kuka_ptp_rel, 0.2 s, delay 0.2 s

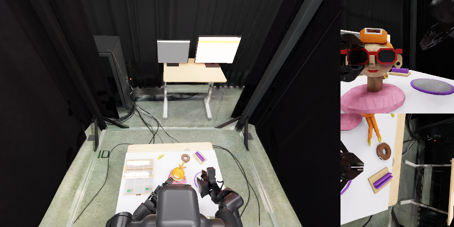R joints 29 -22 -15 -156 -50 70 -25, 364 -236 152, 82 9 -57, 12 -99 3, 0. L joints 17 40 -47 -123 -75 15 7, 331 -3 110, 75 -66 0, 0 0 -100, 30. Camera -42 38 1211, 68 -4 -73, -3 -100 2

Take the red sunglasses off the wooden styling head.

L: PTP_REL {A1 0.62, A2 0.89, A3 0.13, A4 -1.88, A5 -0.19, A6 0.52, A7 -1.01}
L: GRIP(20.1)
